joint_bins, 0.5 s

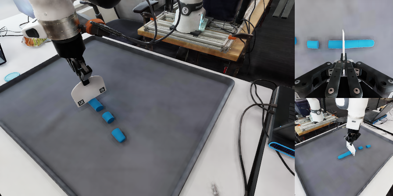R joints -14 33 11 -100 -12 133 15, 660 -62 111, -2 -5 -100, -21 -98 5, 3. Camera 878 362 461, -54 -42 -72, -57 82 -6

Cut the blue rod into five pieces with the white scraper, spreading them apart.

105 133 142 126 149 135 102 0
